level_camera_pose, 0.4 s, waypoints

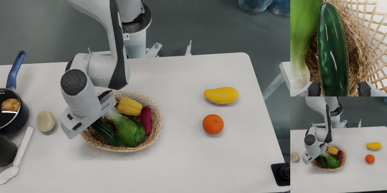R -188 810 318, -1 100 -1, -73 -1 -68, 49. Camera 874, 0 89 46, 100 0 0
R453702330499600499427499432049

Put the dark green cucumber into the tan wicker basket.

R454672336499600500427500432050
